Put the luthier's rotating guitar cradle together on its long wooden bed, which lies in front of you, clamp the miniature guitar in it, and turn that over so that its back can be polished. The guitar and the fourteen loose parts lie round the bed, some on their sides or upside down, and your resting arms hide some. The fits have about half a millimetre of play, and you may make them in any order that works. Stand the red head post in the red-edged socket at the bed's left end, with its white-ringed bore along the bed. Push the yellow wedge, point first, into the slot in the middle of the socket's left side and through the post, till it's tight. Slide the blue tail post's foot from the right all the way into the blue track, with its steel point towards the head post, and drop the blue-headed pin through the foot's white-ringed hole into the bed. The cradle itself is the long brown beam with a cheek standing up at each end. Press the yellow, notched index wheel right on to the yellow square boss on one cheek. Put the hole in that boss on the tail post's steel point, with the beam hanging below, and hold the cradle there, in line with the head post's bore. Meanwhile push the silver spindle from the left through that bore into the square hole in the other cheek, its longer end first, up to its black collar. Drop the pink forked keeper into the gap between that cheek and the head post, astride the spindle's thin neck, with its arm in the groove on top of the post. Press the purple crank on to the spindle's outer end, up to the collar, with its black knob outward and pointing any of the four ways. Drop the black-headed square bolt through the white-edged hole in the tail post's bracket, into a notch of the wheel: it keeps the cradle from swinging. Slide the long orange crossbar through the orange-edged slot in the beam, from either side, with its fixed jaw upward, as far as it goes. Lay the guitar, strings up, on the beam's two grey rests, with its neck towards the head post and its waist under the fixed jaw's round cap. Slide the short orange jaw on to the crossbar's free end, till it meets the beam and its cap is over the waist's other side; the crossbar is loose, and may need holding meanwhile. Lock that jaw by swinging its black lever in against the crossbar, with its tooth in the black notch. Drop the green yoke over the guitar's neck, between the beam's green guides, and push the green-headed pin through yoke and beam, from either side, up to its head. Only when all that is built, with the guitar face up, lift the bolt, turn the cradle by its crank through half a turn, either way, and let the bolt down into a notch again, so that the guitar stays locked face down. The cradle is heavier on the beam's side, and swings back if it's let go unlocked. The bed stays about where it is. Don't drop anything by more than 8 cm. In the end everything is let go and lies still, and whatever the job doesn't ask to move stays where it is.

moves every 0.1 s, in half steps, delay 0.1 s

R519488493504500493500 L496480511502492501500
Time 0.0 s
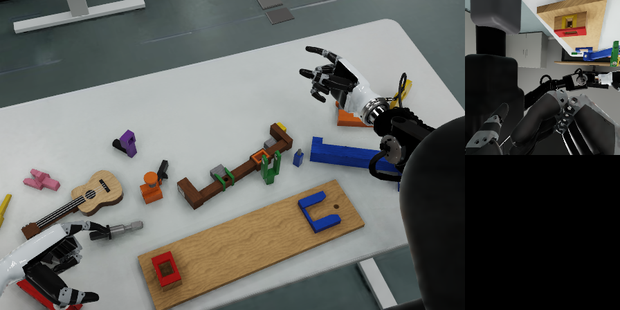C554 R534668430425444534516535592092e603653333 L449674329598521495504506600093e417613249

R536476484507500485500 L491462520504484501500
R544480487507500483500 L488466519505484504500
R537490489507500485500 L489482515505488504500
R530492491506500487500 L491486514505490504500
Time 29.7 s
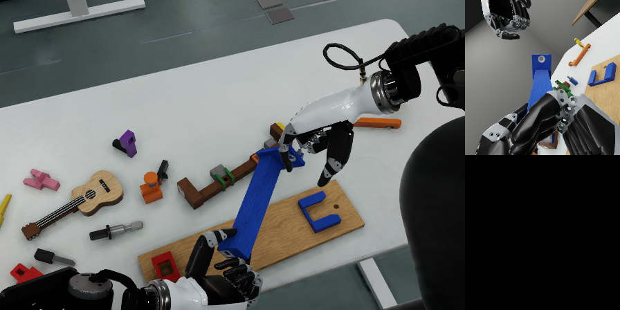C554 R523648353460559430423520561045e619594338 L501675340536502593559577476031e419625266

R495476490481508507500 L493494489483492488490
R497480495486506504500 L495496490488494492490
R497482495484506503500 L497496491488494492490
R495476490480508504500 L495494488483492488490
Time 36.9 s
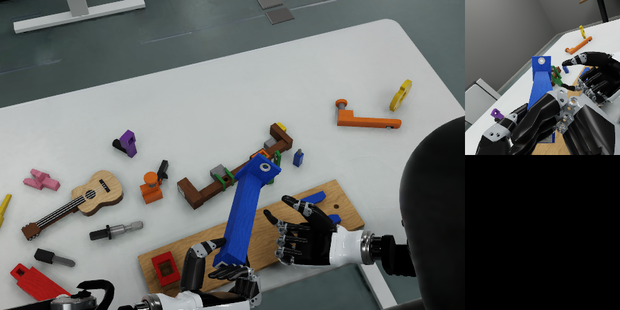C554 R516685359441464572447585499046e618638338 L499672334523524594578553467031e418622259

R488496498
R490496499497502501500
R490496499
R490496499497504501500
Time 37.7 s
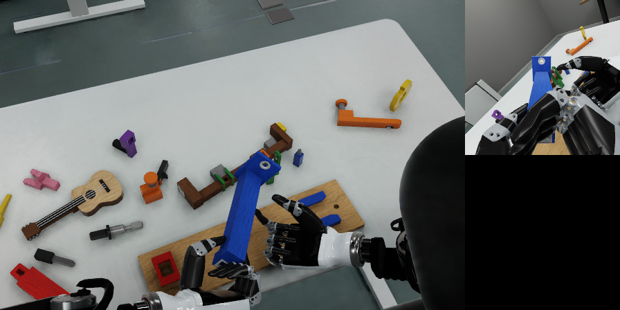C554 R512684359443465575446584499046e615640338 L499671335523524594578553467031e418623258

R490498499
R490498497 L499498502
R492498499497502501500
R496498501
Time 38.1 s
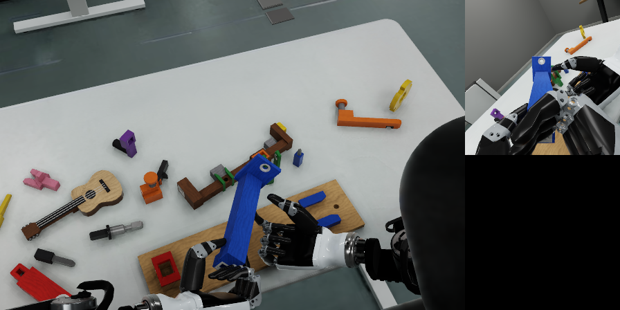C554 R510683359445466576446584498046e613640339 L499672334523524594578553467031e418623258

hold
hold
hold
R497500503
R493498508
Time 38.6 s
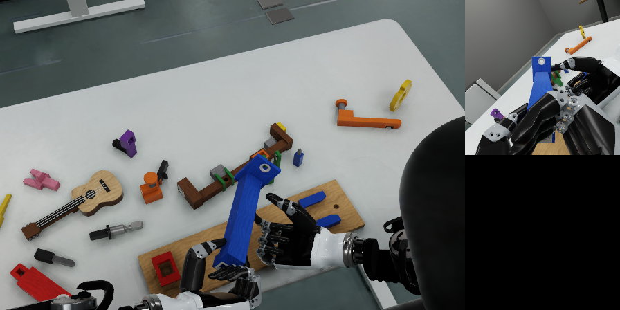C554 R510683359445467577445584497046e613640339 L499672334523524594578552467031e418623258

R490496512498498499500
R491496510
R490496512499498502500
R490496512
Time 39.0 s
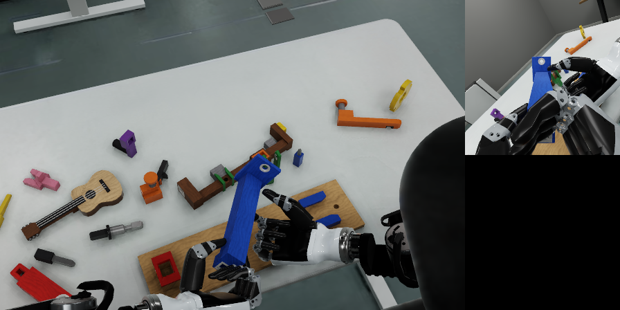C554 R508683361445468577445584496046e612640339 L499672334523524594578553467031e418623258

R492494512497498501500
R491496510
R492496512
R491496510500498500500
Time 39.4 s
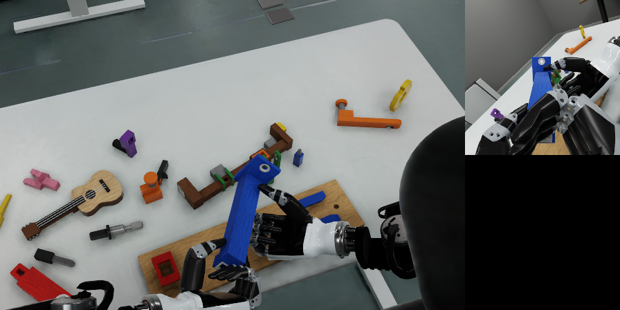C554 R506682363444469577445583494046e611639340 L499672334523524594578553467031e418623258

R490496512
R492496512498498499500
R494498506
hold
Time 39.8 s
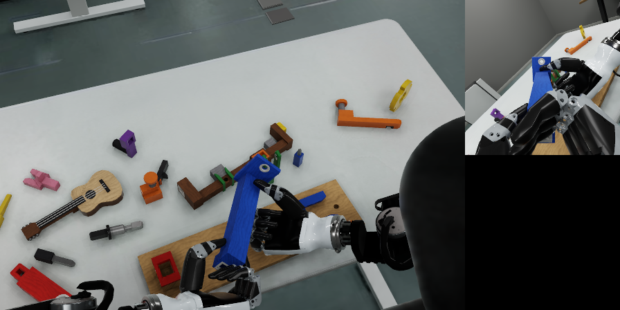C554 R505681365443469576445583492046e610639340 L499672334523524594578553467031e418623258

hold
hold
hold
R500500500500500500460
R500500500500500500460
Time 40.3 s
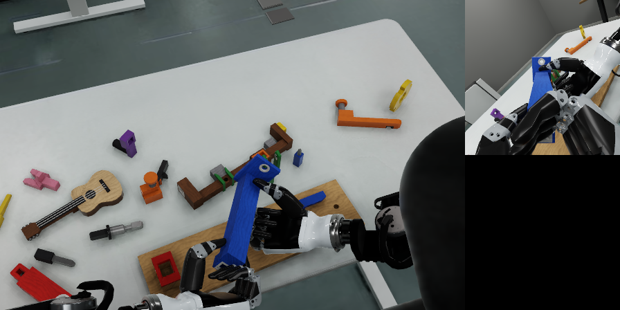C554 R504681365443469576445583492036e610639340 L499672334523524594578553467031e418623258

R500500500500500500478
R500500500500500500480
R500500500500500500480
R500500500500500500480
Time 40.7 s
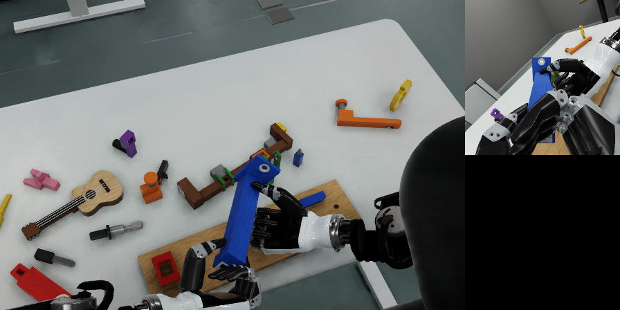C554 R504681365443469576445583492025e610639340 L499672334523524594578553467031e418623258

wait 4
L500500500500500500529
L500500500500500500529
L500500500500500500520
L500500500500500500506
hold
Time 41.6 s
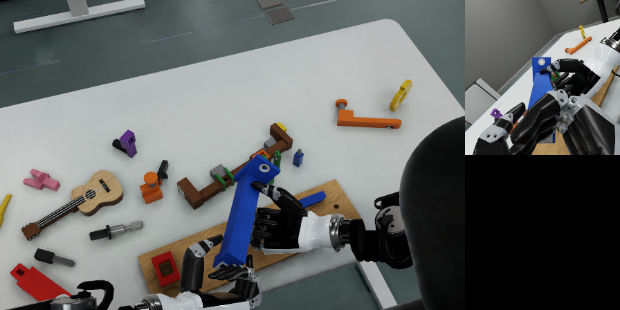C554 R504681365443469576445583492025e610639340 L499672334523524594578553467049e418623258

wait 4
L492504491502502507500
L485506482506504514500
L479508479507504517500
L481508481506502514500
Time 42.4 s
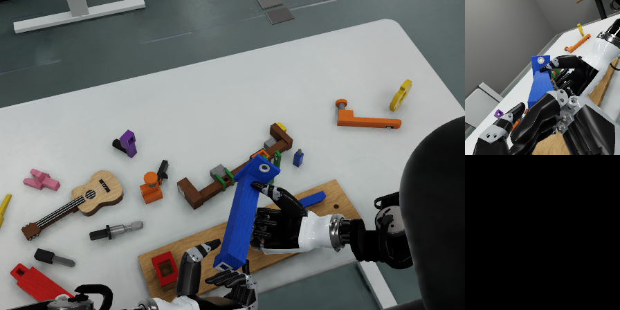C554 R504681365443469576445583492025e610639340 L497673332524522594573560467050e417621256

L479512487507504517500
L476514490510506520500
L473512493512504523500
R511506499492502504490 L473510498512504521500
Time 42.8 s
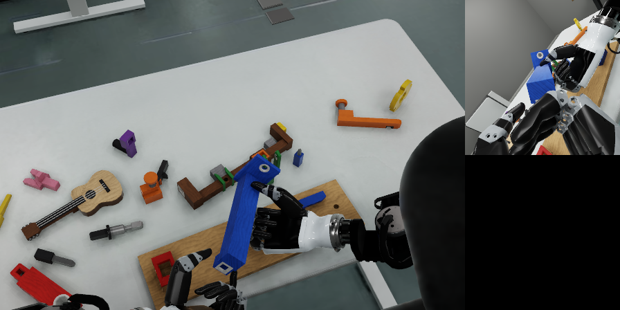C554 R504681365443469576445583492025e610639340 L493675330525519595564570469050e417618254

R521512498486504506490 L476510503510506520500
R529514501484504505490 L475512507510504520500
R521508500489504503490 L482508505508502513500
R520504509486506504490 L483506507508502513500
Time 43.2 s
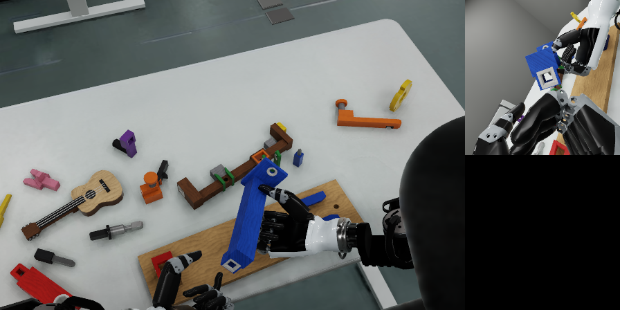C554 R508684364445475580443581486025e613640339 L489678330526515595553580473050e417616253

R524500512482506509490 L478510510511504518500
R528500517482508511490 L475510511513504519500
R521502513486506506490 L481508508510502514500
R522504511487506506490 L481506507508502513500
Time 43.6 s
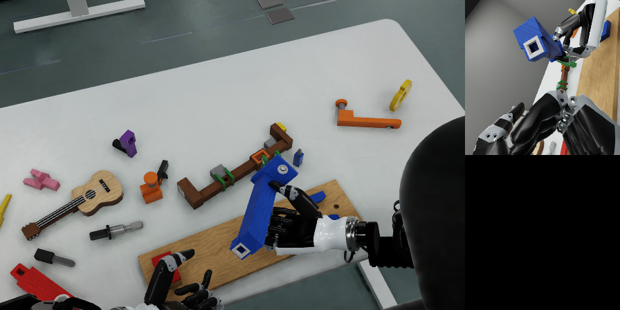C554 R513684367450483585437575479025e617640337 L485680332527510596542588479050e417616253

R524506510485506508490 L479506506509502518500
R528508511482506509490 L476506509511502518500
R525506512487506508490 L481504507510504516500
R526510510487506508490 L477504505510504516500
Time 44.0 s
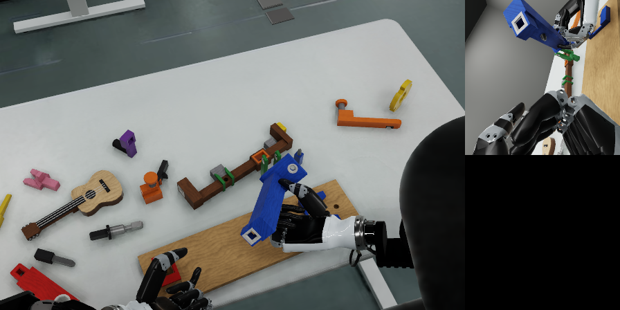C554 R516685368454489588433569473025e620640336 L481681333528507596532593484050e417615253

R529512509483508507490 L475504505509502518500
R530514510483508507490 L475502507509502518500
R525512508485506508490 L480500504510502516500
R524514510485506508490 L475500505509502518500
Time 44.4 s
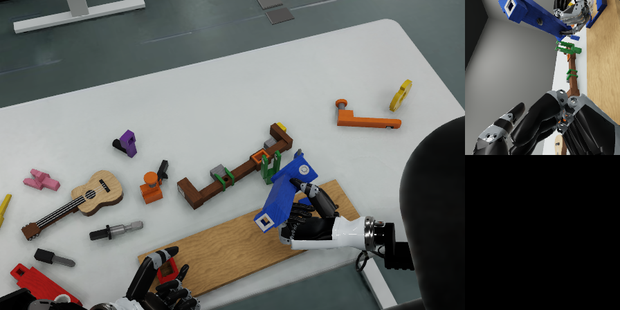C554 R521687369458497591428561469025e623641334 L477682334530504595520597490050e417614252

R525514508483506507490 L476500503509504518500
R527516508481508507490 L474498502510502520500
R523512507484506503490 L479498502508502515500
R523510507484504503490 L480496502508502515500
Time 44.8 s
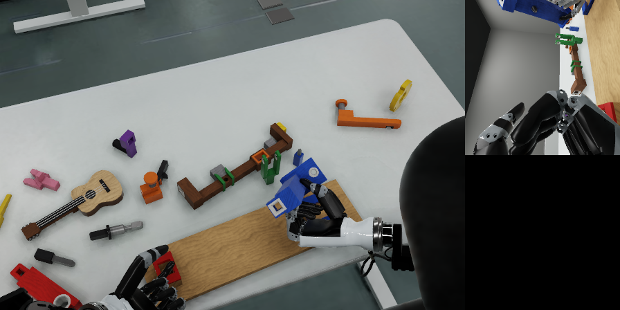C554 R526690371462506592423553465025e625642332 L472682335532501595507600497050e417612251

R524508510483504507490 L475494505511502518500
R527510513481506507490 L476492503511504518500
R522510509484506503490 L480494502508502515500
R523508507486504504490 L480492504508502515500
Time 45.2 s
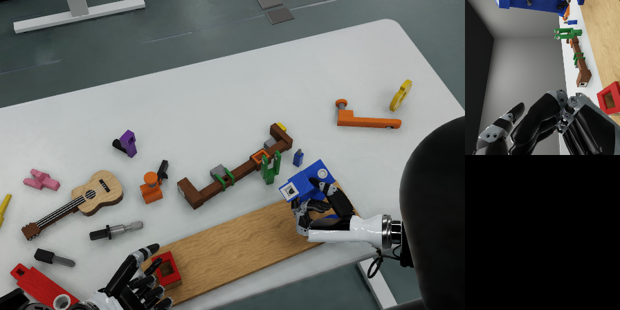C554 R530692373465517592420545461025e628642331 L468681336534498594495600504050e417610250

R526510504484504505490 L480490504510504516500
R531512508484506505490e520504483 L477490505512504516500
R528510505484506505490e518504483 L480492502510502516500
R529512503484506505490 L482490503510502516500
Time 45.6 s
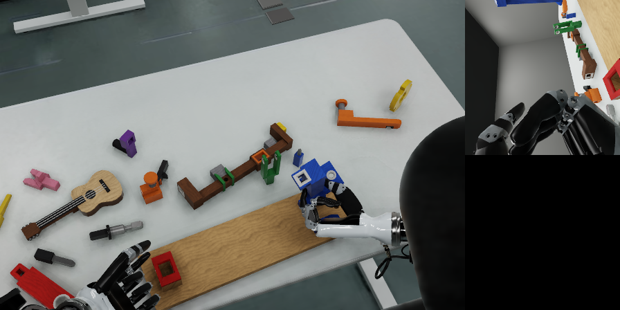C554 R535693374467527591416536459025e631641328 L463679337537495593483598512050e417608248

R527510500486504506490 L482490503510504516500
R529510501486506506490 L482490505510504516500
R531510501484506505490 L482488505510504514500
R521506500489504503490 L487492502506502508500
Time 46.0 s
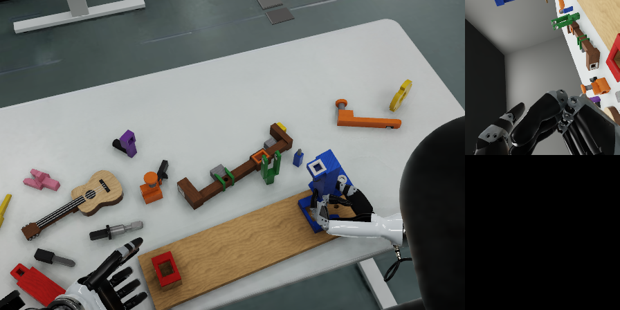C554 R540695374469535588414529458025e634641326 L461677338540493591474595519050e417607247

R521506500491502503490 L486492504505502510500
R525508500487502506490 L484490505508502513500
R532510504486504506490e517506478 L481490507510502516500
R532510504486504506490e518506476 L482492503508504515500
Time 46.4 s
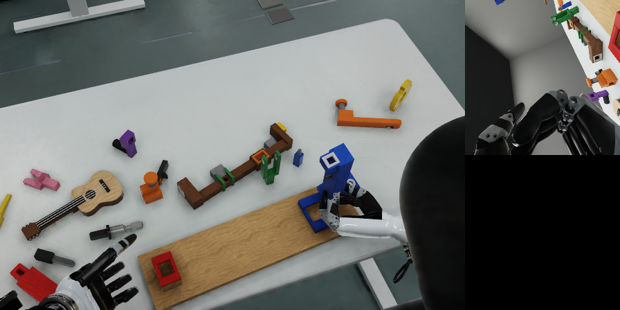C554 R544696374469541586412522458025e636640325 L458675339543491590467591525050e417606247

R527512500488504505490 L487492502507502511500
R521516500485504508490 L482490505508502513500
R517520499482504511490 L479490506511506518500
R518526497482504511490 L475488507512506521500
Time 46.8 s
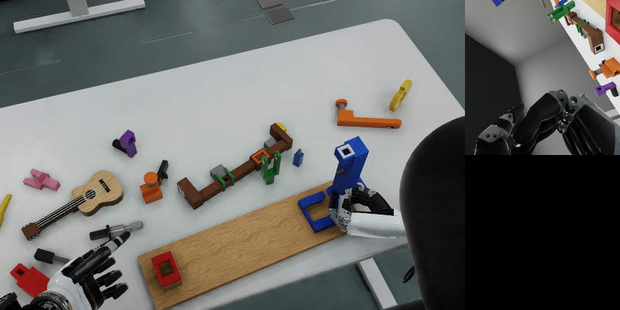C554 R549698374469549582410512458025e638642322 L455674340547490588459585532050e418605246

R511518497487502508490e502522480 L482492505508502513500
R504508499e505520478 L481492507508502515500
R503506497 L476490509512506523500
R501504496 L474490509512504523500
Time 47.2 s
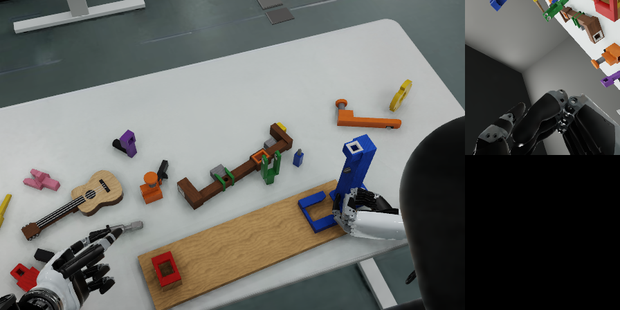C554 R551701374467553578409505459025e639645319 L451672342551490585450577540050e418605245

L476492509510504522500
L475492513512506523500
Re503514484 L475492513512506521500
Re504516482 L479494512510506520500
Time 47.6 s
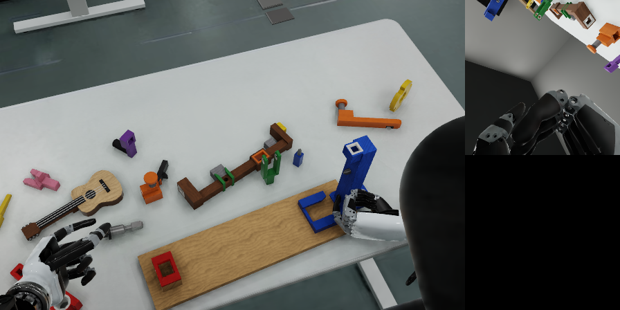C554 R551701374467553578409505458025e639645318 L446670344557492582439562549050e418604245

R501504496 L479496514512506521500
L477496518512504521500
R499496504 L477500518510504520500
L479498519510506520500
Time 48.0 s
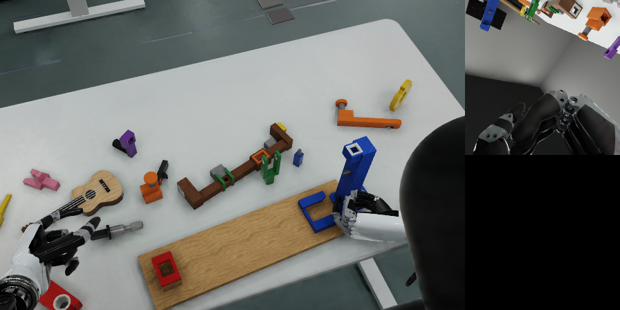C554 R551701373467553578409505459025e639647317 L442669347561494579433549556050e418605246

Re502514482 L479498519510506520500
Re502516482 L485498514508504513500
R503504499 L484498512508502515500
L481498515510504520500
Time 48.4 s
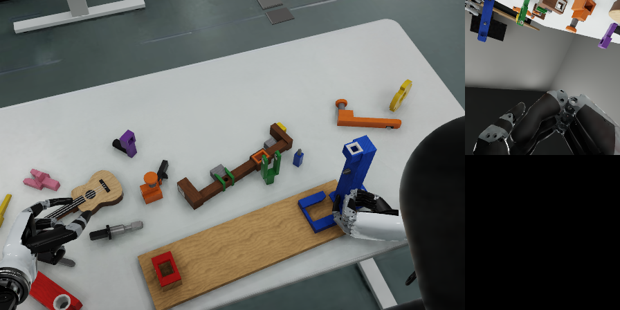C554 R551702373467554578409505459025e639648315 L437668351565497576429535562050e417607248

R501496503 L479498514512504521500
L477496512511504525500
Re501514484 L477496507510506526500
Re499516483 L481496507510504520500
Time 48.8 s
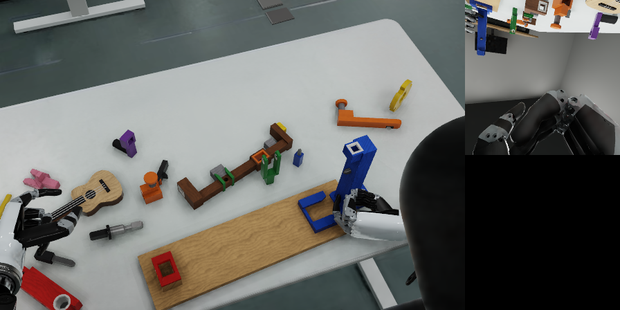C554 R551701374467553578409505459025e639649315 L433668353567502574427519566050e417608249

R499504497 L482496503508502519500
L483496501507502523500
L481494500507502523500
L487496500505502512500
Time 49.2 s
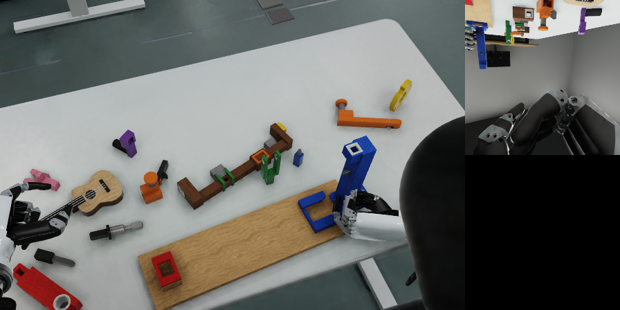C554 R551701374467553578409504459025e639650313 L430667354569508572427502569050e417609250

L488494498505502510500
Re500512485 L487492496506502514500
Re499512485 L485494495508500515500
L485494495506500514500
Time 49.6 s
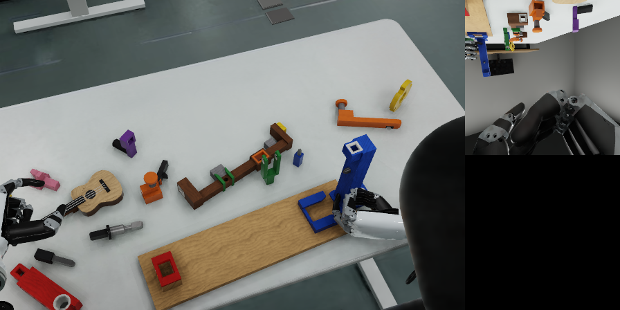C554 R551701374467553578409505459025e639651312 L427665354569511572429491570050e417609249

L489496496505502512500
L489492496505502510500
L489494494504500508500
L492494493504500508500
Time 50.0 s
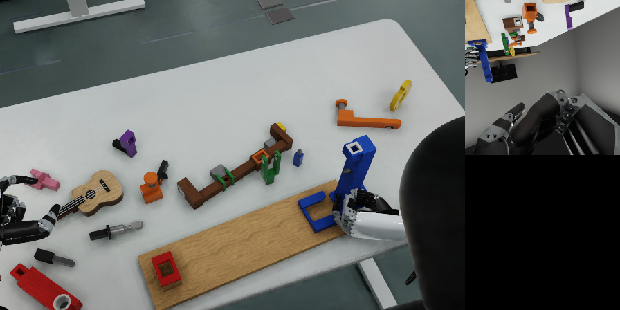C554 R551701374467553578409505459025e639652311 L426664353569514571431484570050e417609249

L492494493504500508500
L491494495505500506500
Re499510489 L491494495505502506500
Re499510489 L491494495504502508500
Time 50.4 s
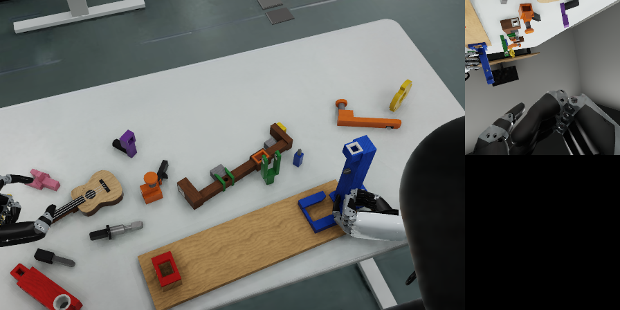C554 R551701374467553578409505459025e639652311 L425662353569514571432478570050e417608248

L492492493504500508500
L492492493505500506500e500506487
L494494494505502506500e500508487
L492514487
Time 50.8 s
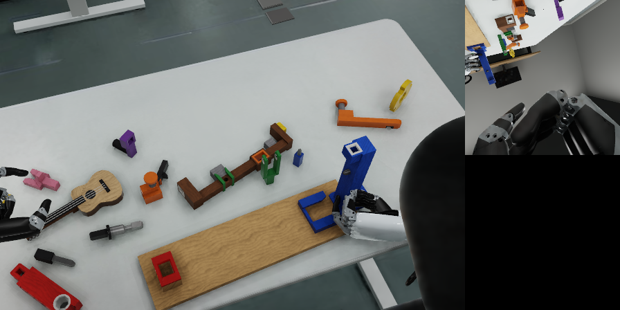C554 R551701374467553578409504459025e639653310 L424659352569514571434472570050e417609247

L497506495
hold
hold
R499506497501498498490
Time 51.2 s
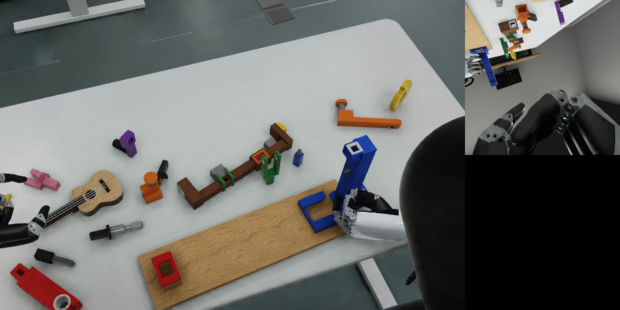C554 R551701374467553578409505459025e639653310 L423660351569515571435472570050e417609247

R497510497
R492506498
R490500497
R490498497
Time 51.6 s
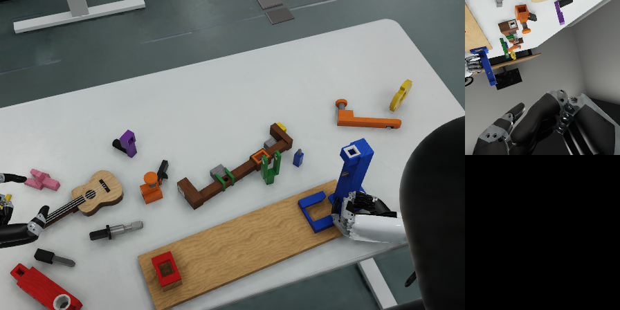C554 R550703373467553578409506458025e638654310 L423660351569515571435472570050e417609246

R489498496
R489500496
R489498496
R487498494
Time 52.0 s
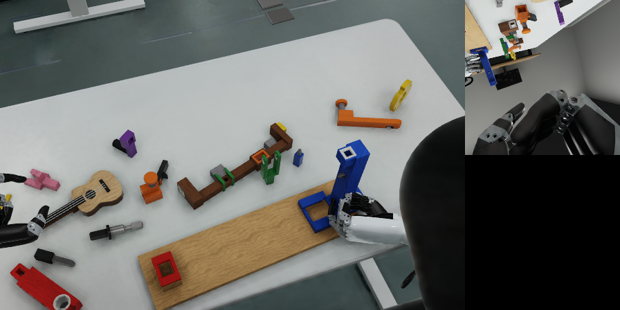C554 R548703373467553578409506458025e638654310 L423660351569515571435472570050e417609246

R485498493
R485498493
R483498493
R487498494
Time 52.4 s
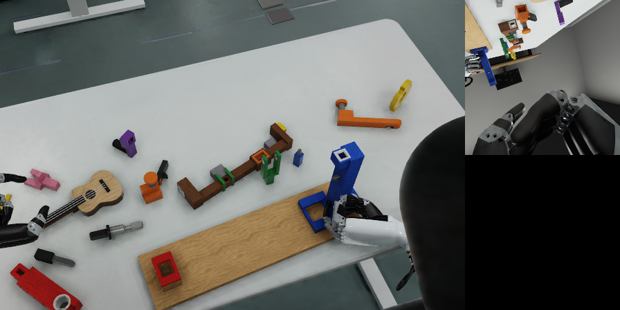C554 R546703371467553578409506458025e637655310 L423660351569515571435472570050e417609246

R487498494
R485500493
R483498493
R483498493
